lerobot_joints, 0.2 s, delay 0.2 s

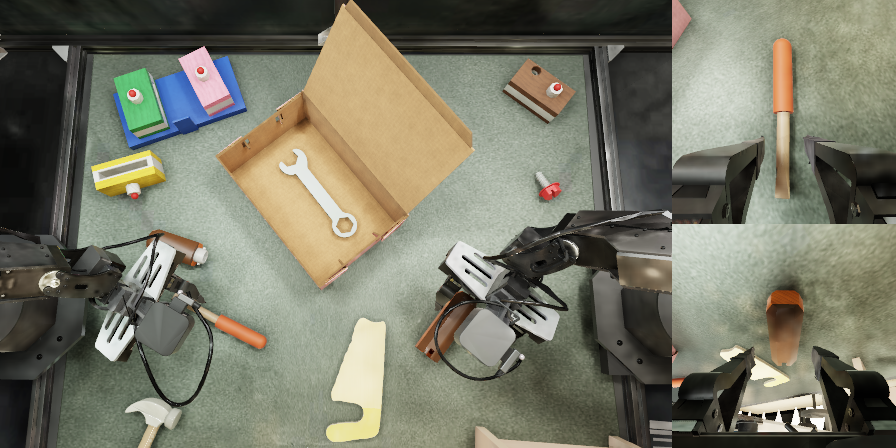R joints -16 -5 50 41 42 -98, -15 -166 57, -39 31 -87, -61 -80 -1, 56. L joints 10 -16 66 -46 23 79, -8 210 40, -21 -45 -87, -90 44 -1, 30. Camera -1 2 712, 18 1 -98, 1 -100 0
{"right_j1.pos": -15.9, "right_j2.pos": -5.2, "right_j3.pos": 50.4, "right_j4.pos": 41.2, "right_j5.pos": 41.5, "right_j6.pos": -97.7, "right_grip.pos": 96, "left_j1.pos": 10.2, "left_j2.pos": -16.5, "left_j3.pos": 65.7, "left_j4.pos": -46.0, "left_j5.pos": 23.5, "left_j6.pos": 78.8, "left_grip.pos": 51}

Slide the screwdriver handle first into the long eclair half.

{"right_j1.pos": -16.1, "right_j2.pos": -1.8, "right_j3.pos": 51.7, "right_j4.pos": 45.1, "right_j5.pos": 38.2, "right_j6.pos": -102.8, "right_grip.pos": 97, "left_j1.pos": 10.5, "left_j2.pos": -11.3, "left_j3.pos": 66.7, "left_j4.pos": -59.0, "left_j5.pos": 20.0, "left_j6.pos": 93.0, "left_grip.pos": 52}
